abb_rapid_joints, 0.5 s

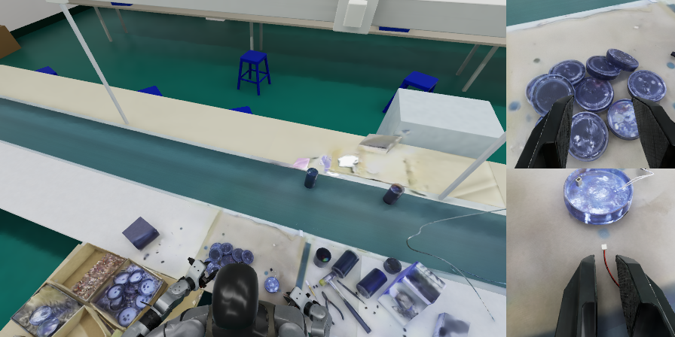R joints 35 -17 -20 -20 0 -3 66, 123 -165 14, 52 64 -57, 77 -64 -1, 14. L joints 45 75 25 -50 -61 14 -9, 204 134 135, 67 -57 -48, -65 -76 1, 43. Camera -103 -54 1101, 65 2 -76, 1 -100 -3
T_ROB_R: MoveAbsJ [34.6,-17.2,-19.8,-19.8,0.0,-3.0,66.2], vmax, fine, tool0;
T_ROB_R: g_MoveTo 14.1;
T_ROB_L: MoveAbsJ [44.6,74.5,25.1,-50.3,-60.9,14.4,-9.3], vmax, fine, tool0;
T_ROB_L: g_MoveTo 42.5;

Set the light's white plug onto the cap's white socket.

T_ROB_R: MoveAbsJ [33.6,-16.8,-19.0,-17.3,-1.1,-4.8,65.7], vmax, fine, tool0;
T_ROB_R: g_MoveTo 13.2;
T_ROB_L: g_MoveTo 43.3;
